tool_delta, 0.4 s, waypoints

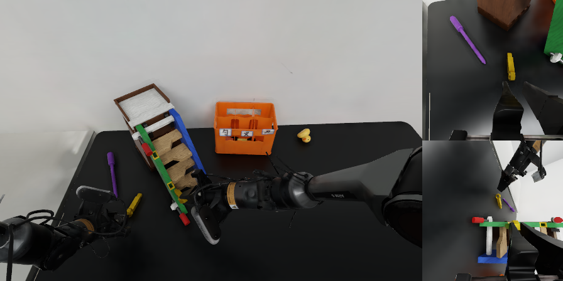R -84 511 253, -84 50 21, -36 -81 47, 10. L -275 582 237, 14 83 55, 96 1 -27, 30. Camera 628, -3 76 65, 100 4 0

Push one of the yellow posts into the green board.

R500514506496501500494 L510503499499506499500
